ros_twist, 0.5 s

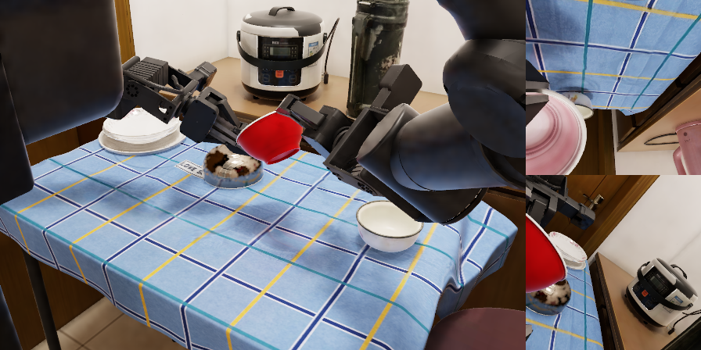R 313 -151 183, 49 85 -19, 52 -46 -72, 106. L 304 -62 128, 31 -81 -50, 7 -50 86, 6. Camera -320 -497 496, 73 48 -49, 55 -83 0

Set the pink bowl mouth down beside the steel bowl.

right_twist: {linear: {x: 0.023, y: 0.116, z: 0.018}, angular: {x: 0.78, y: 0.01, z: 0.12}}
right_gripper: {position: 0.106}
left_twist: {linear: {x: 0.025, y: 0.067, z: 0.035}, angular: {x: -0.75, y: 0.47, z: 0.35}}
left_gripper: {position: 0.000}
